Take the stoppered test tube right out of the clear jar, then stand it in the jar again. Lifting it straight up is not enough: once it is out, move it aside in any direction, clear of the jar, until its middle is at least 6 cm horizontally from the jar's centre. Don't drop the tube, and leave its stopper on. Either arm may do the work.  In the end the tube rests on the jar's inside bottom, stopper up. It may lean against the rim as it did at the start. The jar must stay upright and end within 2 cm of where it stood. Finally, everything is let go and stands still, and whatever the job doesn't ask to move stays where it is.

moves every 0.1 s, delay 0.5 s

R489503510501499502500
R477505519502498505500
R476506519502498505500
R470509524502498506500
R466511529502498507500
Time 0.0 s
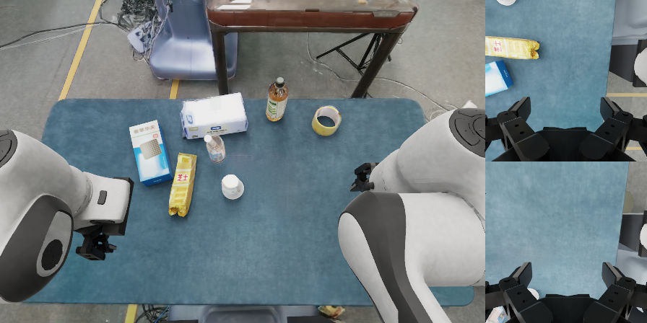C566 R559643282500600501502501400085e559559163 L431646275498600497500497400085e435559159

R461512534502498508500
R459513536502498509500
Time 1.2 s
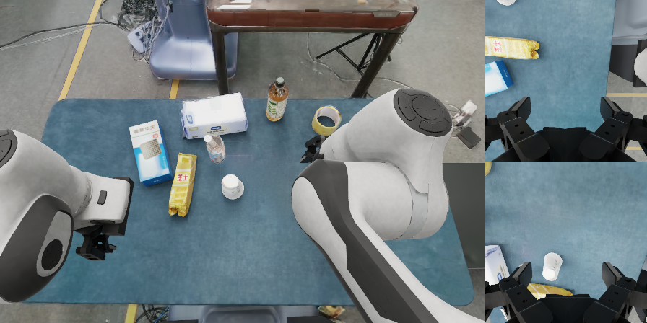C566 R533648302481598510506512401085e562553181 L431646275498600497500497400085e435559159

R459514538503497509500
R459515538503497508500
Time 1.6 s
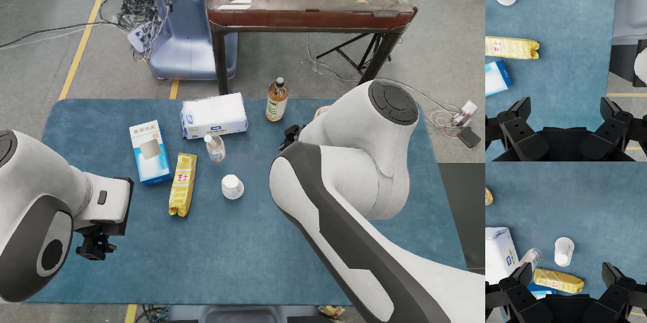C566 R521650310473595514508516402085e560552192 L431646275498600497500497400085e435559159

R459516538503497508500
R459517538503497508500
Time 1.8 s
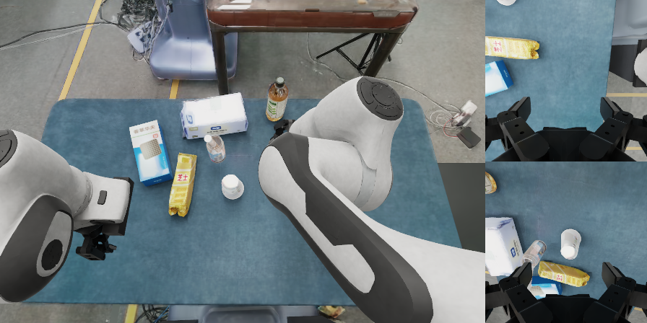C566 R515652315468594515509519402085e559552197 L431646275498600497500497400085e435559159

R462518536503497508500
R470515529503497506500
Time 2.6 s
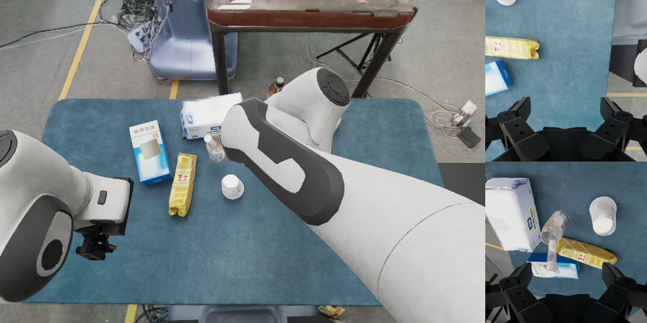C566 R494658331453587518511526404085e551555218 L431646275498600497500497400085e435559159

R487511511502499502500
R488511511
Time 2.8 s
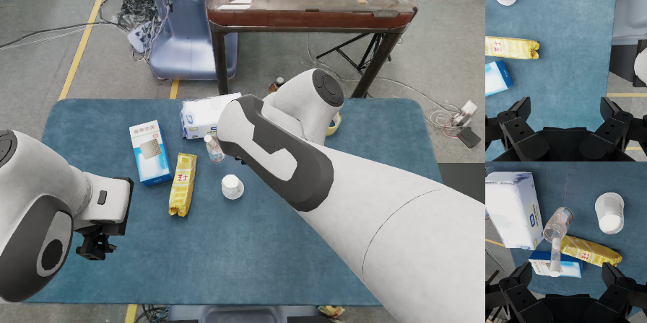C566 R491660334451585518511527404085e550556221 L431646275498600497500497400085e435559159

R488511510502500502500
R489510510502500503500
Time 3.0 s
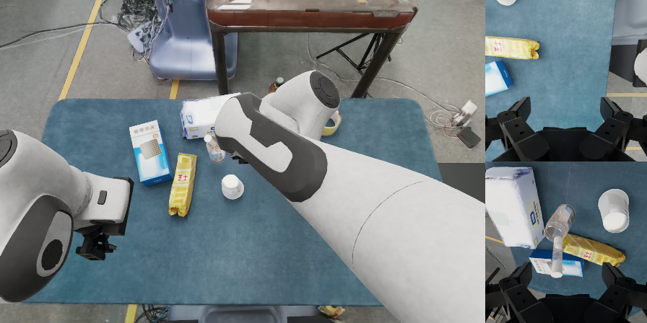C566 R489661335450584518511528405085e549556223 L431646275498600497500497400085e435559159

R491509508
R493507507
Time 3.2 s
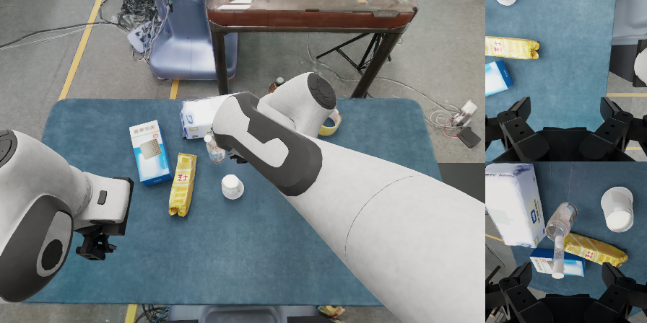C566 R488662336449584519511528405085e548557224 L431646275498600497500497400085e435559159

R495506506
R495505506
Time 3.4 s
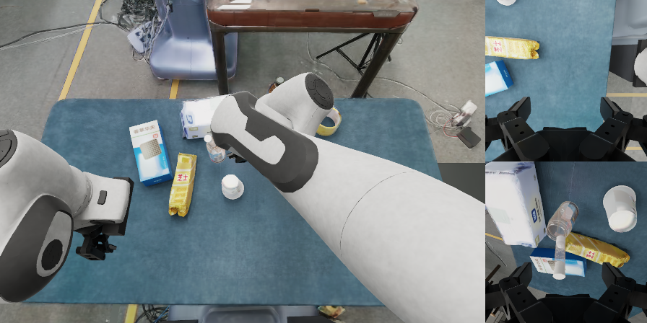C566 R487663336448583519512529405085e547557226 L431646275498600497500497400085e435559159

R495505505
R495505505
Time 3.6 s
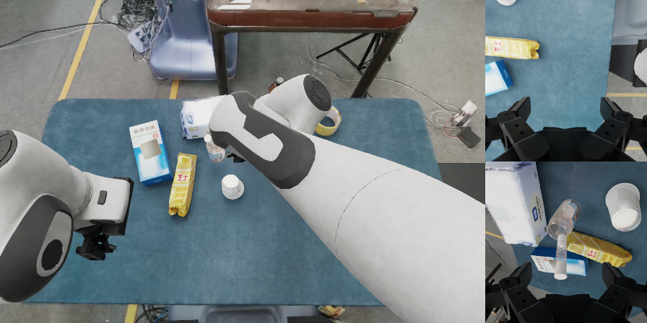C566 R486664337447583519511529405085e547558227 L431646275498600497500497400085e435559159

R496505504
R497504503
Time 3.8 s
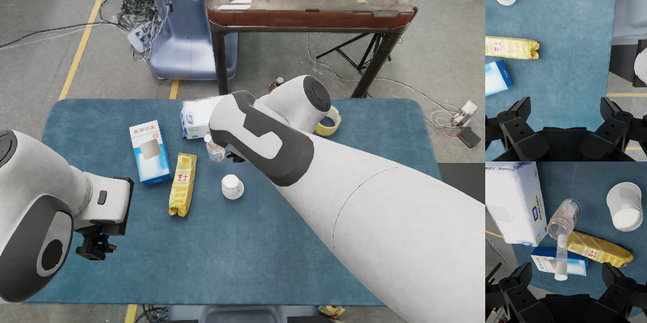C566 R485664337447583519511530405085e547558227 L431646275498600497500497400085e435559159

R499502502
hold
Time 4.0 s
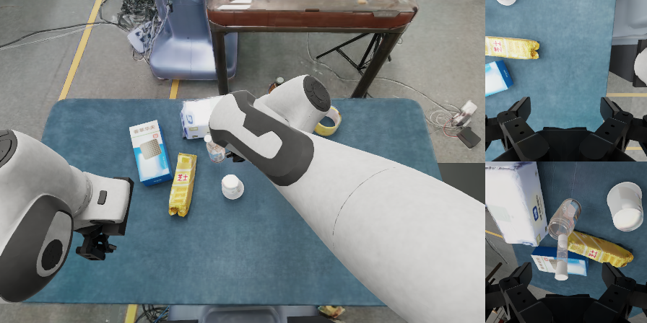C566 R485664337447582519511530405085e547558227 L431646275498600497500497400085e435559159

hold
R501498499
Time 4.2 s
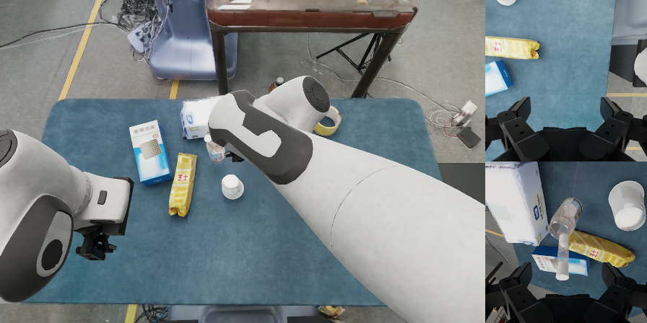C566 R485665338446582520511530405085e546558228 L431646275498600497500497400085e435559159

hold
hold
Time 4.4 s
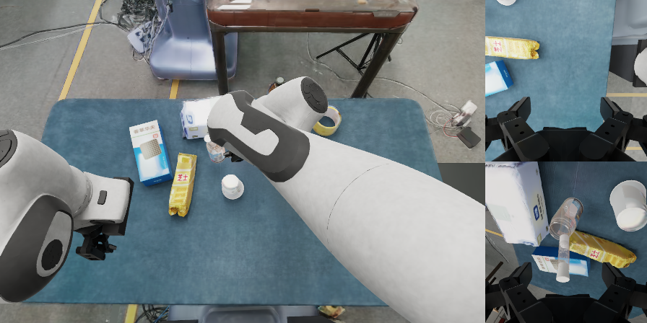C566 R484665338446582520511530405085e546559228 L431646275498600497500497400085e435559159

hold
hold
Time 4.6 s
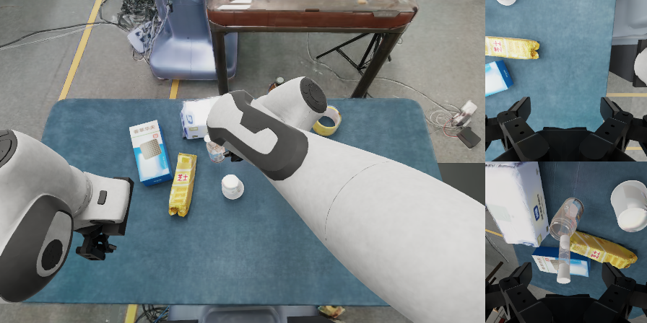C566 R484666339446582520511530405085e546559229 L431646275498600497500497400085e435559159

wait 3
R492510503499500500500
R484520506
R478528509
R480526511498500499500
R481527512499500499483
R483524513499500499483
R485521512499500500484
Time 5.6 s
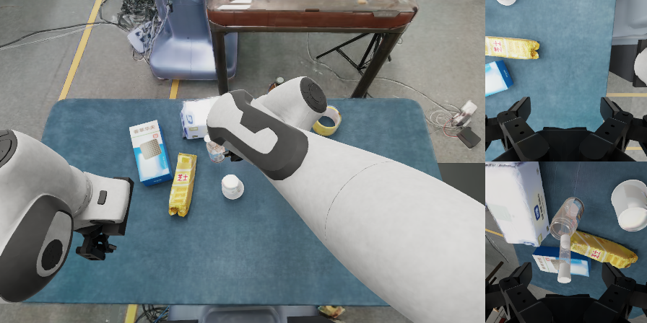C566 R483666339446582520511530405085e546559229 L431646275498600497500497400085e435559159

R486518511
R487515510
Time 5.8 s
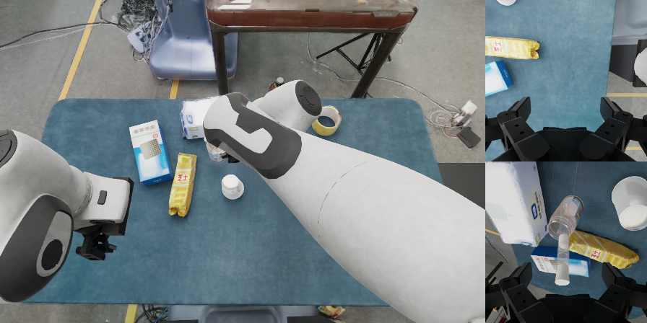C566 R481669339446582520511530405085e545560231 L431646275498600497500497400085e435559159

R489513509
R489512508
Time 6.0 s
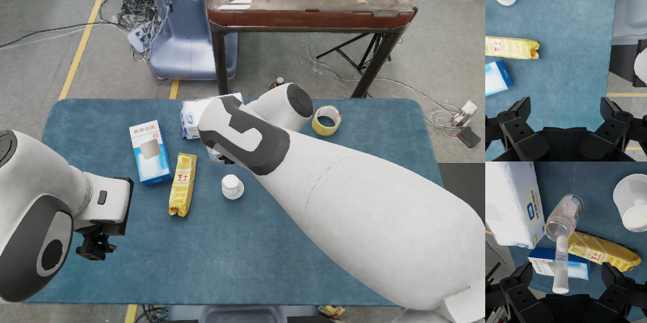C566 R479672339446582519511529405076e543562234 L431646275498600497500497400085e435559159

R489512507
R489512507
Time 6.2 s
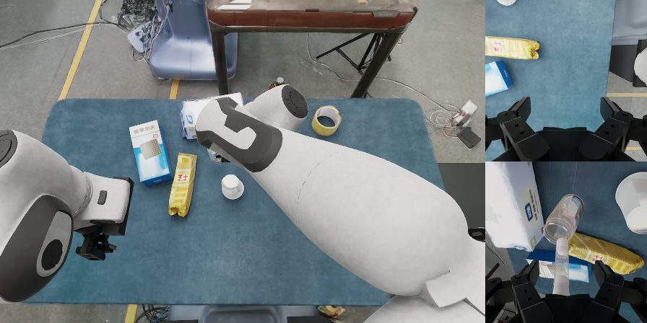C566 R477675340447583518512528405068e542563236 L431646275498600497500497400085e435559159

R490511507
R492509506500500500468
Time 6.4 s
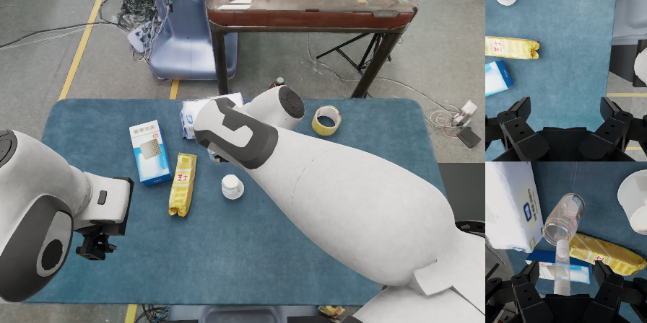C566 R476677341446582518512528405068e541564238 L431646275498600497500497400085e435559159

R494507506500500500468
R495505506500500500470
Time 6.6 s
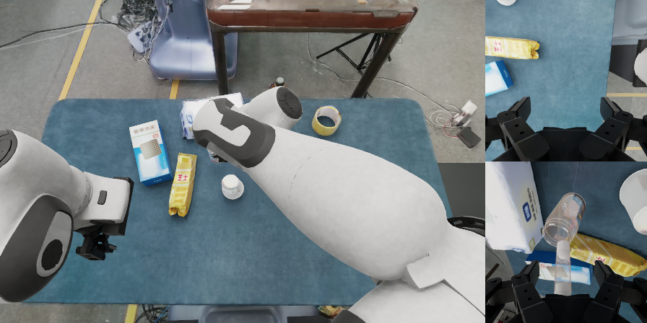C566 R475678341446582518511528405068e541565239 L431646275498600497500497400085e435559159

R495505505501500500486
R495504505
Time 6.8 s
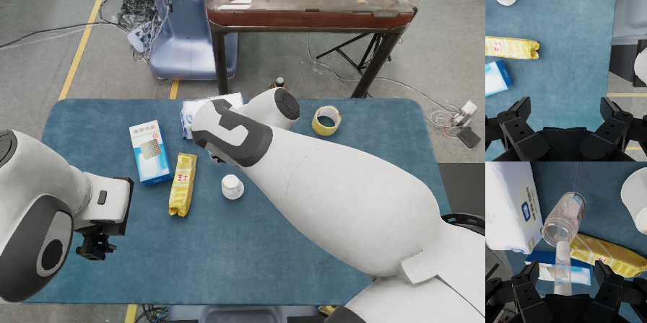C566 R474679342446582518511528405068e540566239 L431646275498600497500497400085e435559159

R496505504
R497504503
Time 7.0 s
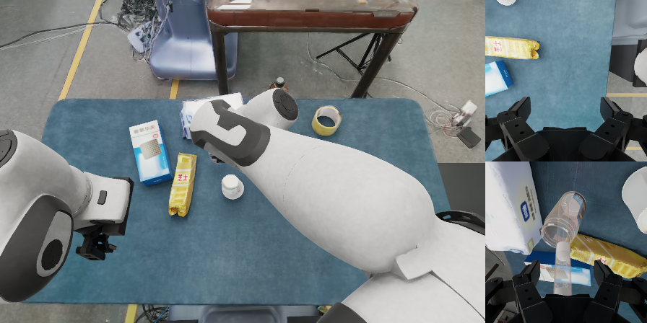C566 R474680342446582518512528405058e540566240 L431646275498600497500497400085e435559159

R498502502
hold
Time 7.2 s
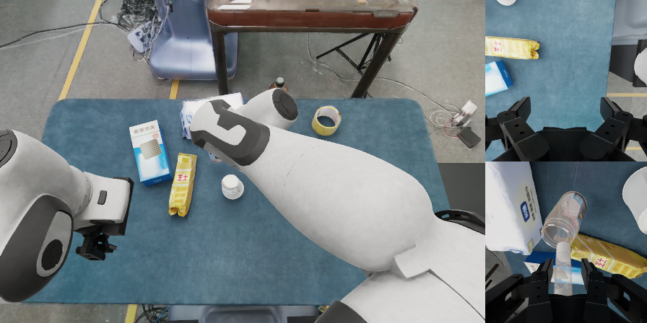C566 R474680342446582518511528405036e540566240 L431646275498600497500497400085e435559159

hold
R501498499
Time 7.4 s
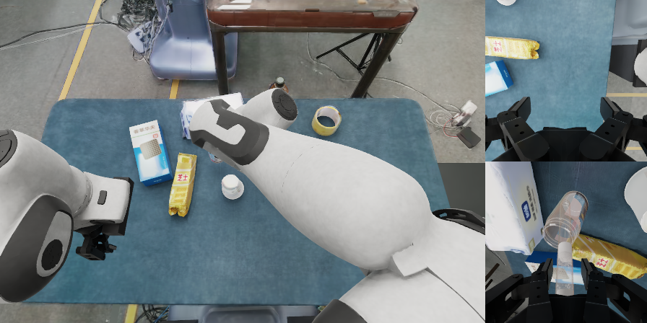C566 R473680342446582518511529405036e539567241 L431646275498600497500497400085e435559159

R501499499
R501499498
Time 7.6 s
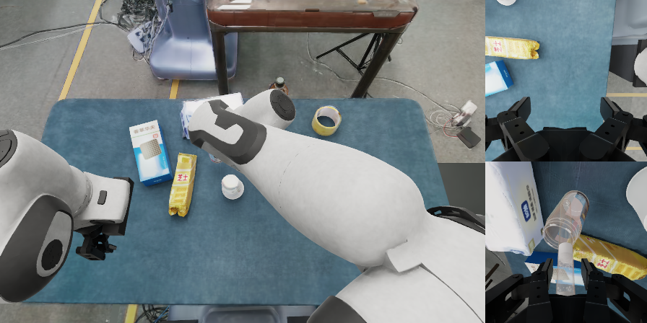C566 R473681343446582518512529405036e539567241 L431646275498600497500497400085e435559159

R501499498
R501499498
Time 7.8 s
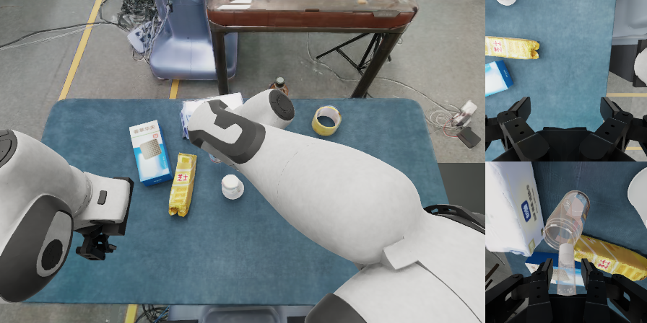C566 R472682343446582518512529405036e539568242 L431646275498600497500497400085e435559159

R501499498
R501499498
R501499498
R501499498
R501499498
R501499498
R501499498
R501499498
R501499498
R501499498499500499464
R501499499499500500464
R501499499499500500466
R501499499499500500481
R501498500497500500481
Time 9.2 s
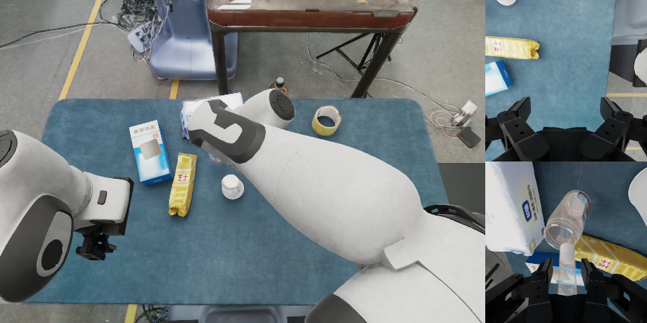C566 R472681343446582518511529405036e539568242 L431646275498600497500497400085e435559159

R501496502495500501481
R502492504492500501490
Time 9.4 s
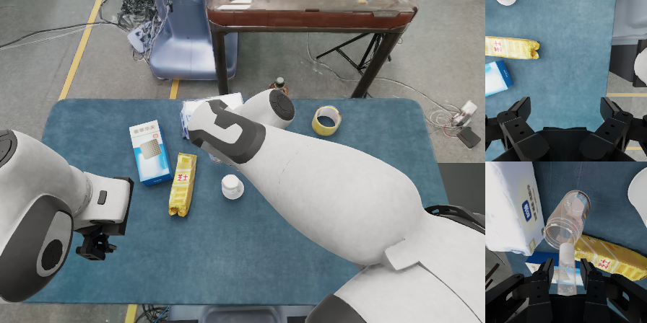C566 R472681343446582519511529405027e539567242 L431646275498600497500497400085e435559159

R504489507489500501490
R505486511487500502490
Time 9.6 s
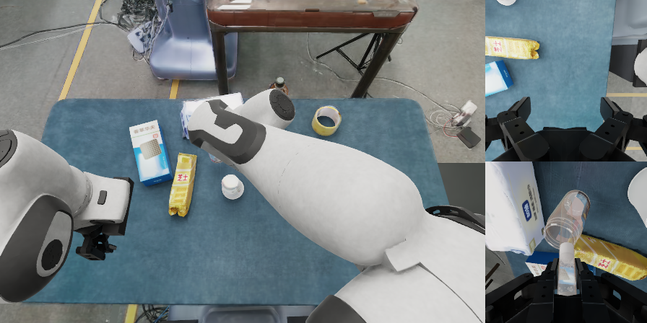C566 R473681343446582518511529405019e539567241 L431646275498600497500497400085e435559159

R505485514486500502490
R506483516485500502490
R506483517485500501490
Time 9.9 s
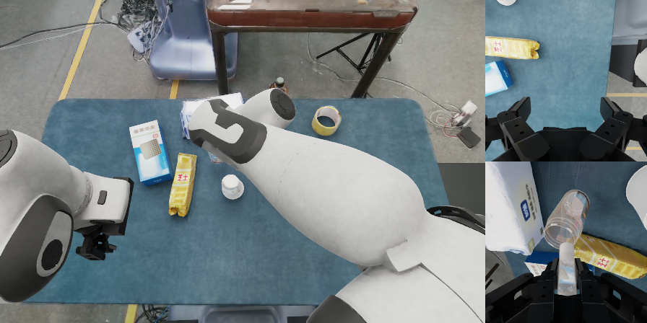C566 R473681343446582517511527404019e539567241 L431646275498600497500497400085e435559159

R505479518487500500490
R504475517489500500490
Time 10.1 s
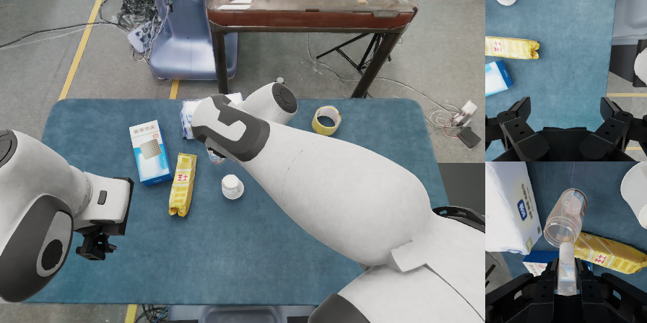C566 R473679342445582512511522403019e540567241 L431646275498600497500497400085e435559159

R502466515492500499490
R501458512495500498490
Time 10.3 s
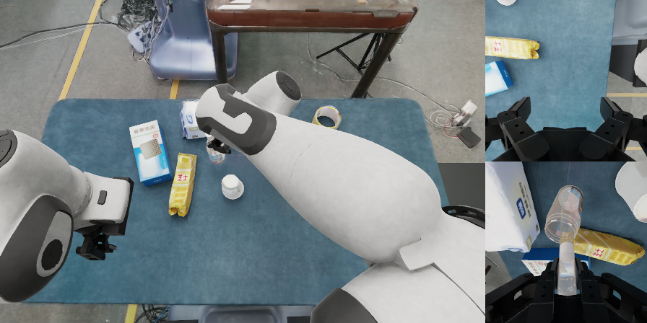C566 R474676343443582507511515402019e541567242 L431646275498600497500497400085e435559159

R502450509497500497490
R503445506498500497490
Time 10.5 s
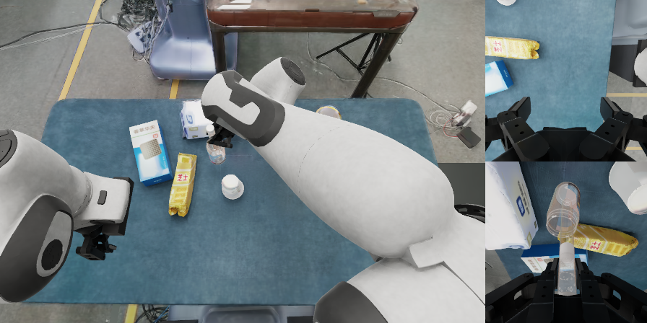C566 R474672344442581501510508401019e542567243 L431646275498600497500497400085e435559159

R505447498498500497490
R507453491499500497490
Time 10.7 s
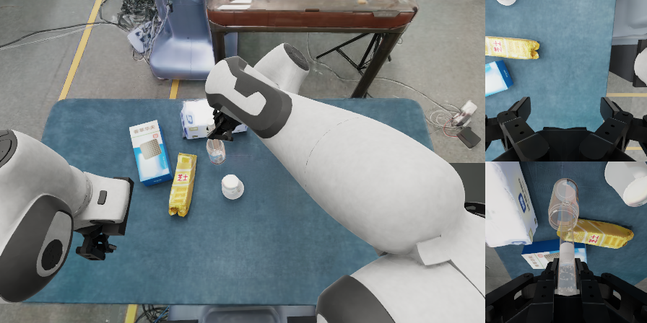C566 R475668345441581498510505401019e542567243 L431646275498600497500497400085e435559159

R507467480499500497490
R507480473498500496490
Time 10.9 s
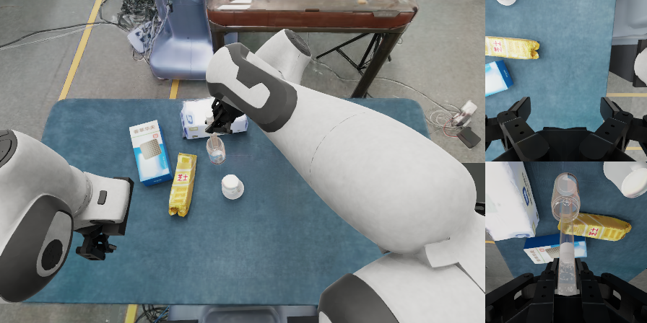C566 R474661347441580495510502401019e543567243 L431646275498600497500497400085e435559159

R507491469498500496490
R506498469498500496490
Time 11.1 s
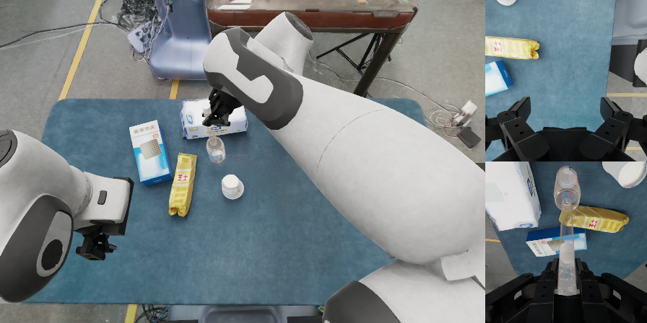C566 R473652347440580495510501401019e544566241 L431646275498600497500497400085e435559159

R505501472498500496490
R505502477499501496490
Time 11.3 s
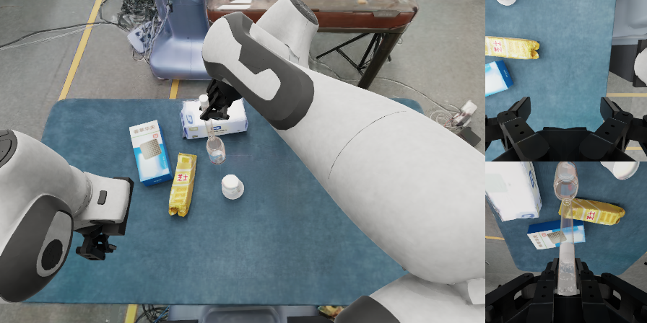C566 R473644346440580495510502401019e545564238 L431646275498600497500497400085e435559159

R504502483500501496490
R504502487500501497490
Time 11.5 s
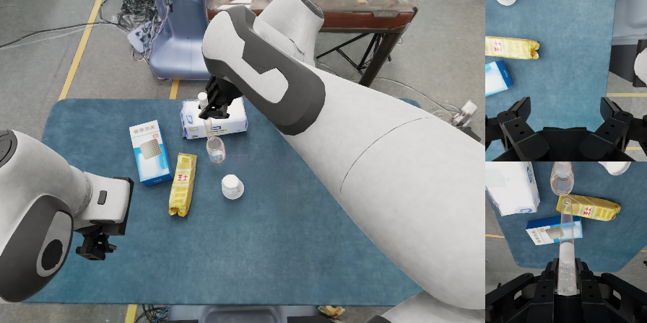C566 R474640343440580495511502401019e546562234 L431646275498600497500497400085e435559159

R503501490500501497490
R503501492500502497490
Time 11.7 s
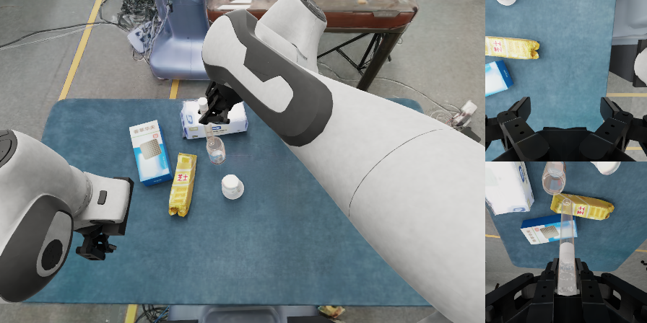C566 R474639338440580494511501401019e547560231 L431646275498600497500497400085e435559159

R503501492501502497490
R502501493501502497490
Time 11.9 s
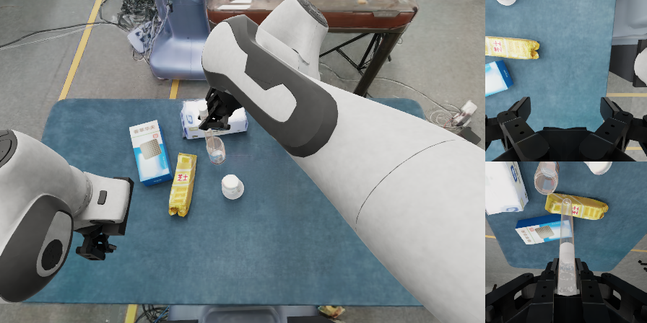C566 R474639334440580493512500401019e547559228 L431646275498600497500497400085e435559159

R502501495501502497490
R502501498500502497490
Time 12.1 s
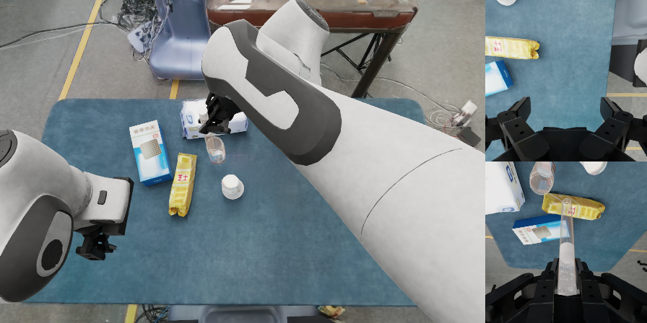C566 R475639332441580493512500401019e548558227 L431646275498600497500497400085e435559159

R502501501500502497490
R502501502
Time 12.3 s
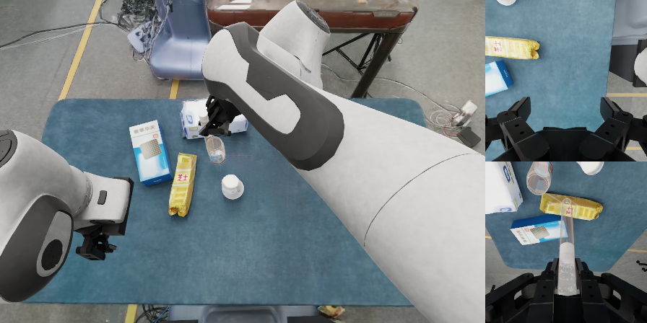C566 R475639331441580493512500401019e548557225 L431646275498600497500497400085e435559159

R502501503
R502501502
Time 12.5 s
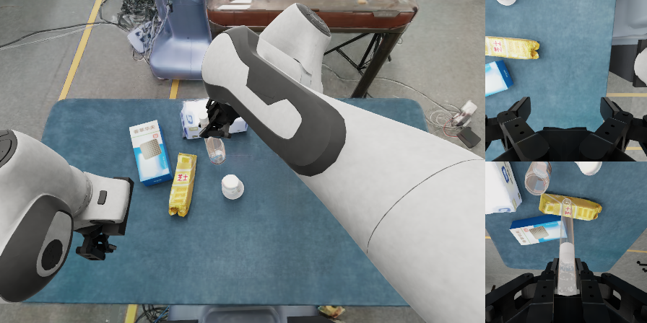C566 R475639330441580493512500401019e549557224 L431646275498600497500497400085e435559159

R501501502
hold
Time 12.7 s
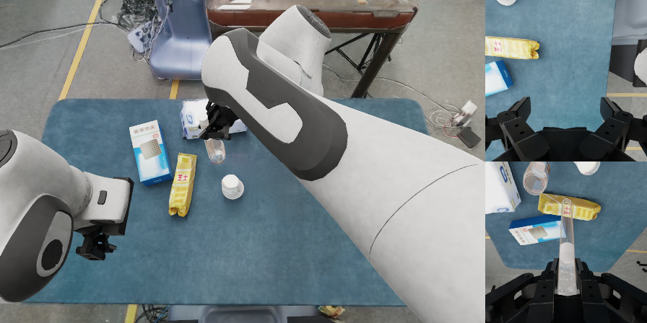C566 R475639329441580493512500401019e549556224 L431646275498600497500497400085e435559159

hold
hold
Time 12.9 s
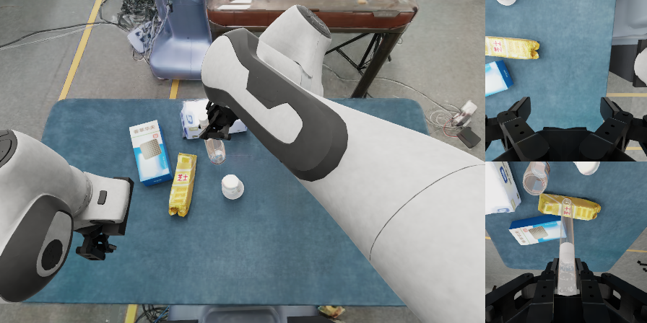C566 R475639329441581493511500401019e549556223 L431646275498600497500497400085e435559159

hold
hold
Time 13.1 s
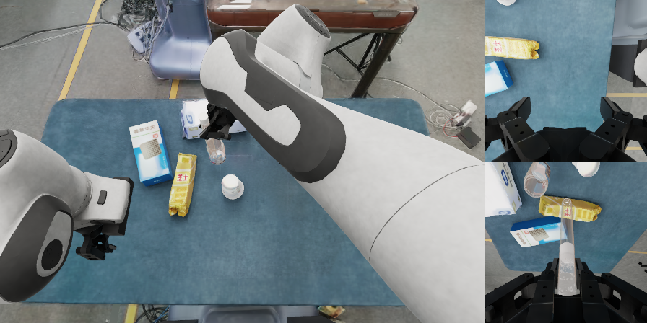C566 R475639329442581494510500401019e549556223 L431646275498600497500497400085e435559159

R499501516500499501490
R498502530500499502490
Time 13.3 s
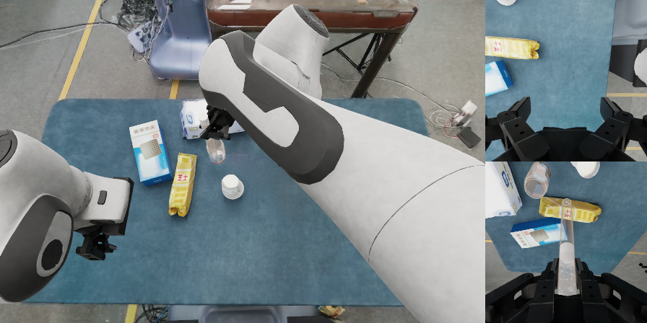C566 R476639329443582494510500401019e549556223 L431646275498600497500497400085e435559159

R498503533
R496511542
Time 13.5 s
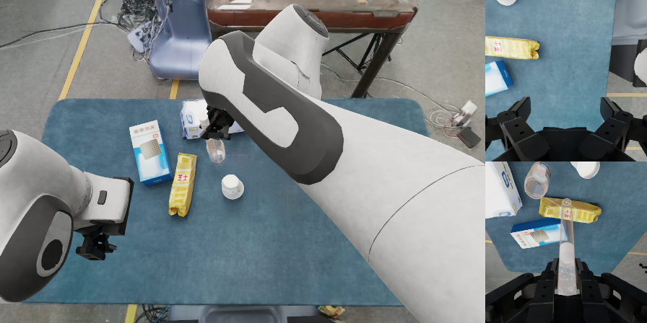C566 R476639329443582494510500401019e549557224 L431646275498600497500497400085e435559159

R493517547
R493517540498498501490
R493525534498498501490
R495531528498498501490
